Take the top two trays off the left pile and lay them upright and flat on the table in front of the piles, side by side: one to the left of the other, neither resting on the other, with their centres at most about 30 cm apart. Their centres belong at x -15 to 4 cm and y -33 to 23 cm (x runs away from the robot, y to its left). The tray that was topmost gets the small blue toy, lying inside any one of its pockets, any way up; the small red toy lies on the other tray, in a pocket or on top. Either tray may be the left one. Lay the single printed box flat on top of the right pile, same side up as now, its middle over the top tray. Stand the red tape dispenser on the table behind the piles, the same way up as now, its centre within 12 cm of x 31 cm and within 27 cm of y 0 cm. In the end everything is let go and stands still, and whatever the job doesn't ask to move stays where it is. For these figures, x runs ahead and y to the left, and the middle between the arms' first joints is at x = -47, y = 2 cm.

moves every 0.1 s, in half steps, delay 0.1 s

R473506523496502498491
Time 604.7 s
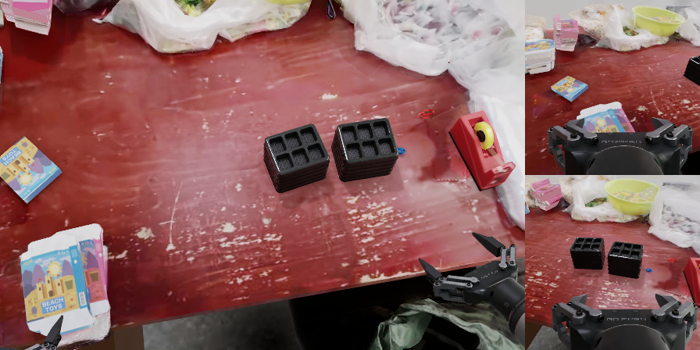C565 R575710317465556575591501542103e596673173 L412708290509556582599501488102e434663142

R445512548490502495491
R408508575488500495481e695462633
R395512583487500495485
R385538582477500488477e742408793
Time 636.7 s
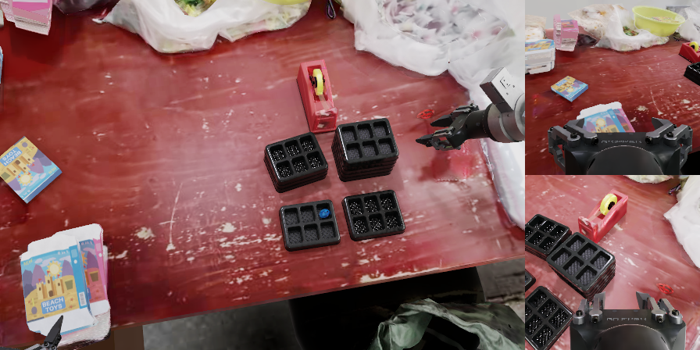C565 R584730383463584540571498570050e638638273 L412708290509556582599501488102e434663142

R573570590502548504500
R541576573502540504500
R516572560502534502500
R499542532500518502500
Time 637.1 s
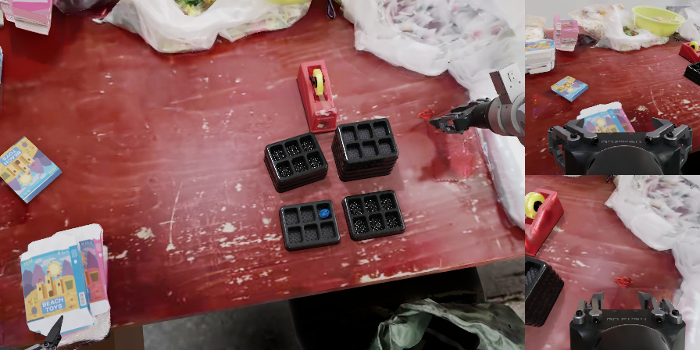C565 R596743399476582551589499545053e633645279 L412708290509556582599501488102e434663142

R495514510
R504498504
hold
hold
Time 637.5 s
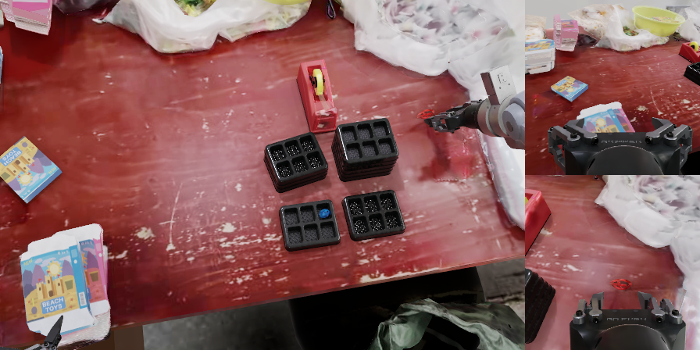C565 R596747402477582552592500540053e630649282 L412708290509556582599501488102e434663142

hold
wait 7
R494524521502508500500
R485550543502518500500
R480554534500512500500
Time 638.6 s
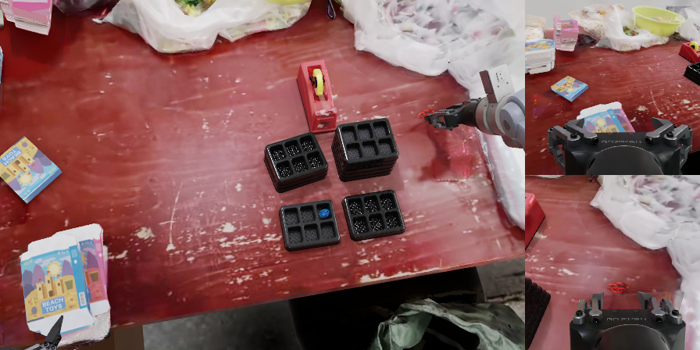C565 R595749405480582554593499536053e628651283 L412708290509556582599501488102e434663142

R490540521
R507520511
R506510503
hold
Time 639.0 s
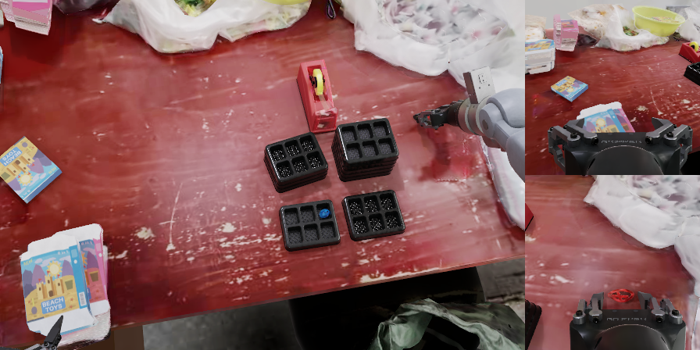C565 R593756409481582554594500533053e622655288 L412708290509556582599501488102e434663142

hold
hold
R500502498498500500472
R500502498498500500472
R502502498498500500479
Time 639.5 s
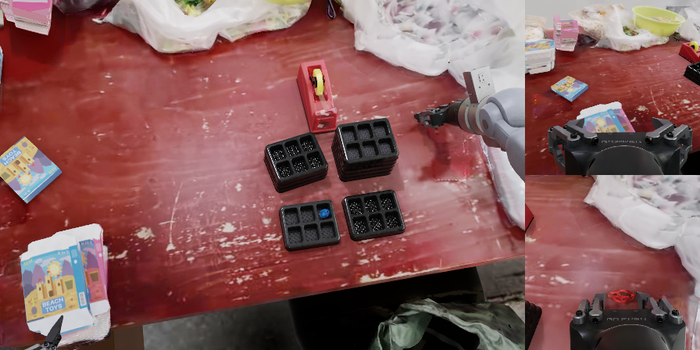C565 R593755409481582554594500533041e622655288 L412708290509556582599501488102e434663142

R504504498500500498490
R504504498500500498490
R502504496500500500490
R499488492
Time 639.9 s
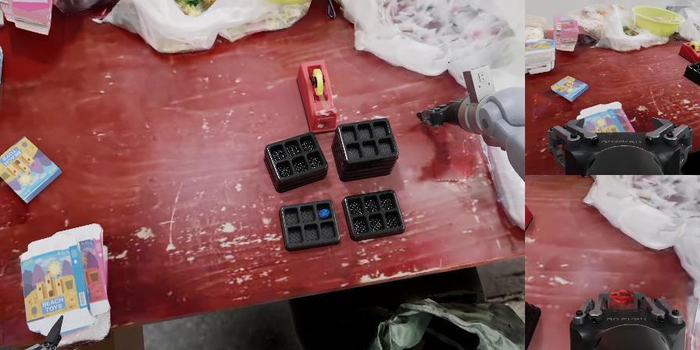C565 R593755410481582554594500533036e622655288 L412708290509556582599501488102e434663142

R497472488
R495452489
R491440491
R492456499
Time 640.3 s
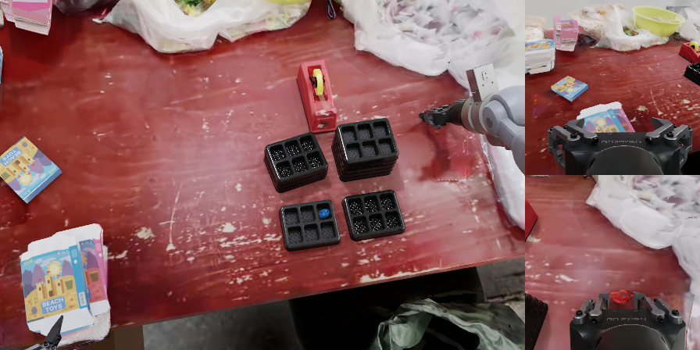C565 R593751407482582553594500533036e625653286 L412708290509556582599501488102e434663142

R494480501
R498494500
R500496500
R502496500
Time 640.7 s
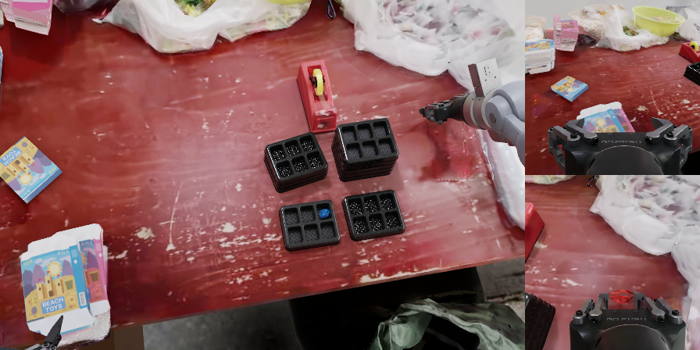C565 R592747407481582554594500533036e627652285 L412708290509556582599501488102e434663142

R502496502
R502496502
hold
R500496500
R500496500
R498496502
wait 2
R486480476
R473462451
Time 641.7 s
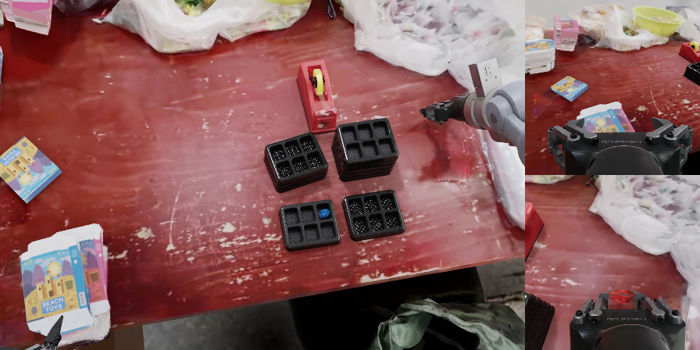C565 R592746406482582554594500533036e628651284 L412708290509556582599501488102e434663142

R456448419
R444444402
R435444393
R435448389
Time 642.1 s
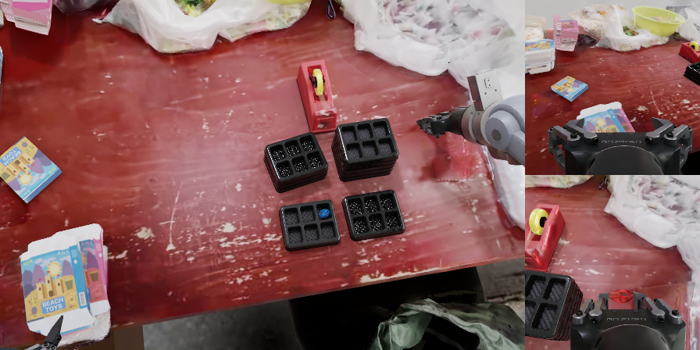C565 R585736391482582555595499532036e636645274 L412708290509556582599501488102e434663142

R436458385e534454449
R436466385e527456453
R434484382
R434498382
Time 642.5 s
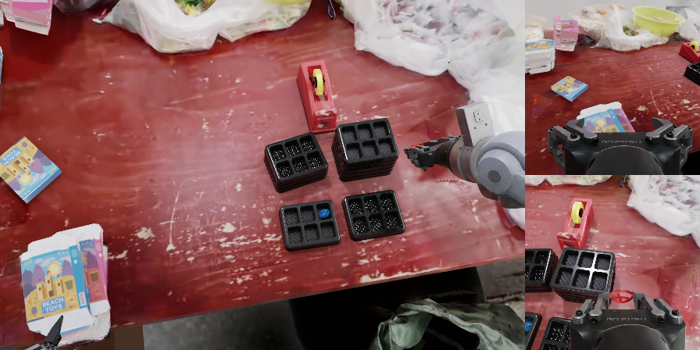C565 R574728370482582555595499532036e642638264 L412708290509556582599501488102e434663142

R441544389
R448576404
R469600432
R480604460
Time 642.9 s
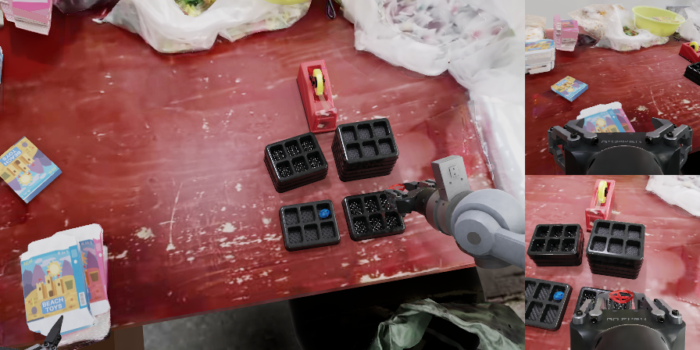C565 R564737352481581555594499533036e643638260 L412708290509556582599501488102e434663142

R498580484
R501556490
R500524498498500500515
R500510496498500500515
